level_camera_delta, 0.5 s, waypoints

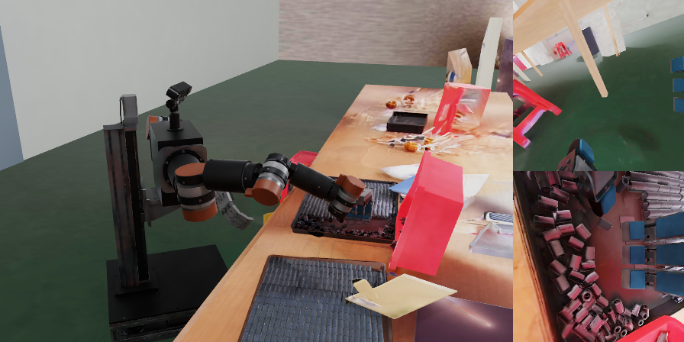R 344 815 1690, -3 100 -1, -87 -3 -50, 22, tips -99 -68 134, -93 -101 129, -68 -118 126, -42 -134 123. L -102 1155 2517, 76 38 53, 55 7 -83, 144, tips -104 36 147, -157 204 127, -126 221 126, -95 234 127. Base. Head -33 30. Camera 854, 0 34 94, 100 0 0

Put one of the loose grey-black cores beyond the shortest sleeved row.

R501528500500501499502t500500500i500500500m500500500r500500500 L500500500500500500499t500500500i500501500m500500500 B500500500
